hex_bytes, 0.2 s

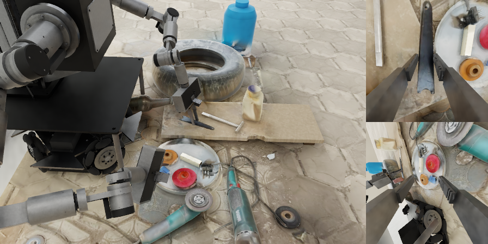R -64 768 655, 29 70 65, -29 71 -64, 46. L 55 853 1027, 26 96 -14, -46 0 -89, 28. Camera 970, 0 64 77, 100 0 0

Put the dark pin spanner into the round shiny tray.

80080080080080080081C815846825800800800FFF
